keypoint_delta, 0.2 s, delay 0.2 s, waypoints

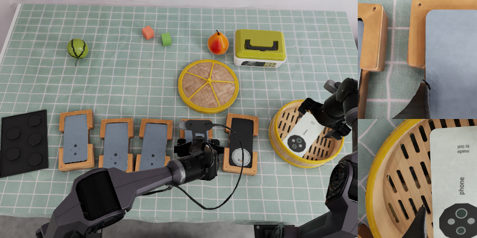R 424 779 329, 3 100 9, 73 4 -68, 89. L 63 830 281, 0 86 51, 100 1 -1, 73. Camera 872, 1 91 40, 100 -1 0

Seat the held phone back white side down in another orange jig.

R500500499497500505503500499 L500501500489500500512500499
